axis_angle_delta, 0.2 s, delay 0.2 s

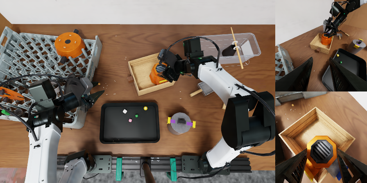R 420 -79 95, 29 58 -76, 90 -45 1, 68. L 279 187 208, 57 -73 -38, -79 -62 1, 39. Camera 64 35 789, 33 1 -94, 1 -100 0

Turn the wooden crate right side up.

right position: 0.0 0.0 0.1; rotation: -0.92 -0.40 0.06 0.3; gripper: 9.0
left rotation: 0.31 -0.95 -0.01 0.2; gripper: 4.0
